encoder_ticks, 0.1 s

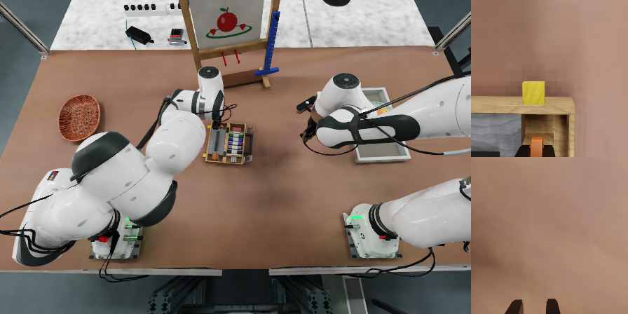R joints 27 -5 8 -152 2 147 -1, 343 -291 117, 0 -1 -100, 56 -83 0, 19. L joints 86 -52 -123 -109 -56 127 -95, 454 113 41, 0 1 -100, 100 -9 0, 12. Camera -58 18 928, 36 1 -93, 0 -100 -1
2350,1989,2135,315,2075,3722,2037,19,3022,1455,650,811,1414,3492,968,12

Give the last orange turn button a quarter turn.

2350,1989,2135,315,2075,3722,2037,20,3023,1459,650,814,1414,3488,973,11
